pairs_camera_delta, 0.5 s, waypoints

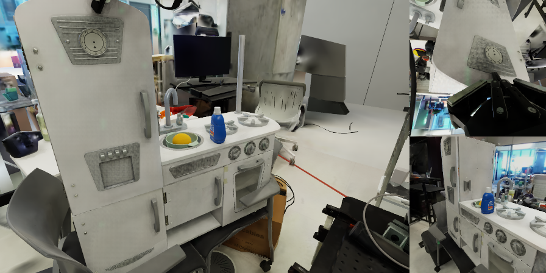R -216 -264 456, -61 52 60, -50 33 -80, 0. Camera 606, 0 -92 -40

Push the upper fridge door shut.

position x=-6 y=-5 z=+4 rotation rx=+1.4 ry=+0.8 rz=+1.7
